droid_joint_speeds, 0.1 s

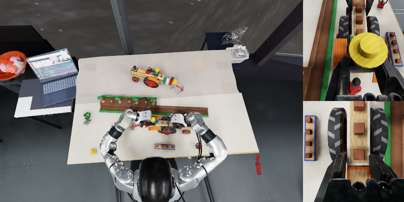R joints -67 -71 51 -7 35 37 68, 289 -121 120, 4 53 -85, 100 -9 -1, 31. L joints -68 47 -41 5 -35 34 -71, 300 1 146, -8 -80 -59, -100 9 1, 29. Camera 77 4 1031, 37 1 -93, -3 -100 -2

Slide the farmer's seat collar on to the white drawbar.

[0.00, -0.01, 0.00, 0.00, 0.00, 0.00, 0.00, 0.79, -0.03, -0.06, -0.01, 0.01, 0.02, 0.04, 0.02, 0.81]
